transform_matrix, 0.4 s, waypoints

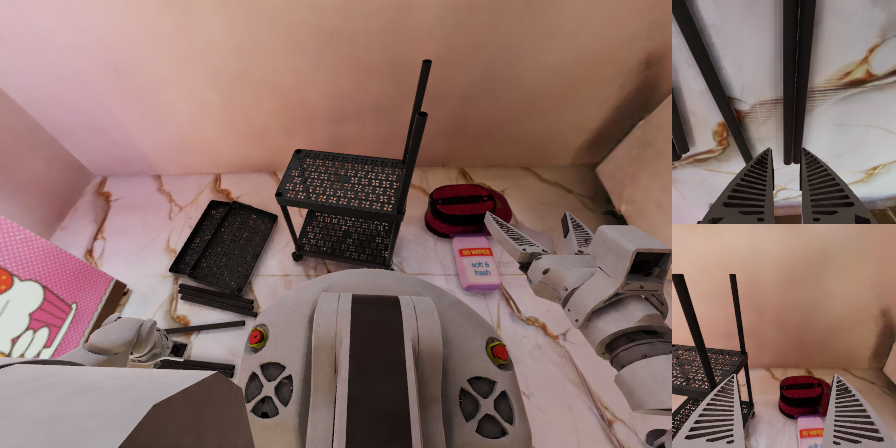R 339 -263 539, 94 -1 -35, 0 -100 2, 119. L 133 623 88, 0 39 -92, -100 2 1, 35. Base. Head 5 55. Camera 39 32 950, 56 9 -82, 7 -100 -6
right matrix: 0.353 0.002 0.936 0.339 0.020 -1.000 -0.006 -0.263 0.936 0.021 -0.353 0.539; gripper: 0.119
left matrix: -0.027 -1.000 -0.002 0.133 -0.920 0.024 0.392 0.623 -0.392 0.013 -0.920 0.088; gripper: 0.035
base: 0.000 0.000 0.000
head: 0.096 0.968

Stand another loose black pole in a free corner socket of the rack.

right matrix: 0.353 0.002 0.936 0.339 0.020 -1.000 -0.006 -0.263 0.935 0.021 -0.353 0.539
left matrix: -0.016 -1.000 0.005 0.139 -0.919 0.017 0.393 0.629 -0.393 0.002 -0.920 0.054; gripper: 0.036
